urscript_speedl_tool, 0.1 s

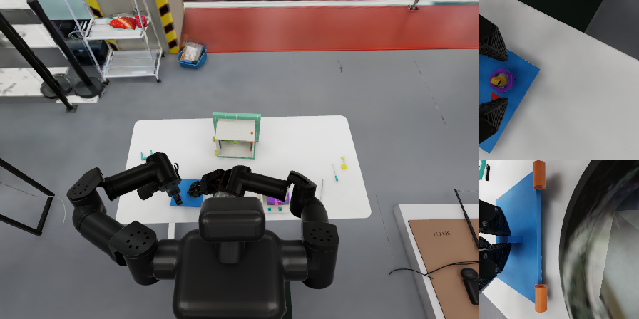R -246 1227 508, -71 70 3, -4 0 -100, 8. L -304 1226 478, -1 100 0, -49 -1 87, 49. Camera 1256, -1 87 49, 100 1 0

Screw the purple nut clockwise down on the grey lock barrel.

speedl(in_tool([0.000, 0.000, 0.000, 0.00, 0.00, 0.00]), a=5) # right
rq_move(255) # right
speedl(in_tool([-0.006, -0.018, 0.001, 0.06, -0.06, -1.43]), a=5) # left
rq_move(121) # left
